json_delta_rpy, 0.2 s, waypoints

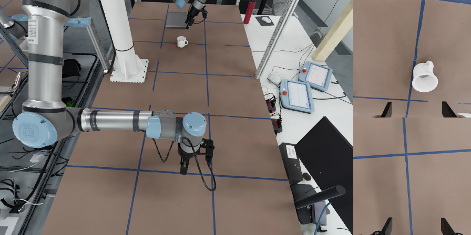R 435 -825 192, -5 -5 -100, -9 -99 5, 88. L 423 392 162, -44 -4 -90, 9 -100 1, 88. Camera 410 -1143 994, -2 58 -82, 100 5 1

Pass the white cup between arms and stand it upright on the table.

{"left": {"position": {"x": -6.7, "y": -37.0, "z": -30.2}, "rotation": {"roll": 0.0, "pitch": 3.6, "yaw": 0.5}}}
